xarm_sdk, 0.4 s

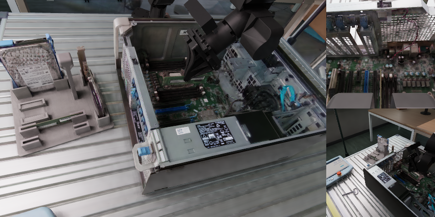R 357 204 113, 44 -53 -73, -81 -57 -8, 0. Camera 751 198 476, -60 -5 -80, -32 93 18
arm.set_servo_cartesian([356.8, 204.1, 113.2, -173.6, -43.0, -59.2])
arm.set_gripper_position(0)

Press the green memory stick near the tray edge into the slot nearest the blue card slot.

arm.set_servo_cartesian([355.7, 207.8, 82.5, -178.5, -42.0, -56.3])
